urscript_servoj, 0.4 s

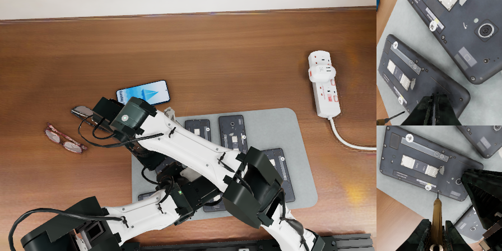R joints 55 130 119 -80 0 103, 243 113 102, -1 -2 -100, -73 -68 2, 10. L joints -62 95 38 -18 -38 -6, 226 55 24, 64 11 -76, -56 -61 -56, 0. Camera 35 20 886, 34 0 -94, -3 -100 -1
servoj([0.9640, 2.2671, 2.0760, -1.3951, 0.0086, 1.7994]) # right
rq_move(226) # right
servoj([-1.0840, 1.6507, 0.6562, -0.3101, -0.6631, -0.1014]) # left
rq_move(255) # left

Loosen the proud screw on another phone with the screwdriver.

servoj([0.9640, 2.2661, 2.0659, -1.3872, 0.0086, 1.7995]) # right
rq_move(255) # right
servoj([-1.0821, 1.6555, 0.6538, -0.3195, -0.6479, -0.1052]) # left
